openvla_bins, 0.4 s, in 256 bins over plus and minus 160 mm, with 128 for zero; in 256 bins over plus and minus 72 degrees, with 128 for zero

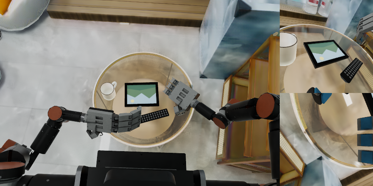R 214 49 1194, 41 23 88, 25 90 -35, 68, tips -101 -54 143, -117 -137 144, -90 -153 141, -64 -172 138. L -120 121 1110, 22 -38 90, 89 -30 -35, 139, tips -104 37 147, -154 200 130, -123 215 130, -93 231 129. Camera 1236, -1 -37 -93

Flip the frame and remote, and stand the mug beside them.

146 135 142 130 137 125 125 128 128 128 128 128 128 128 128 128 128 128 128 117 159 162 77 101 112 250 128 128 128 128 128 128 128 128 128 128 128 128
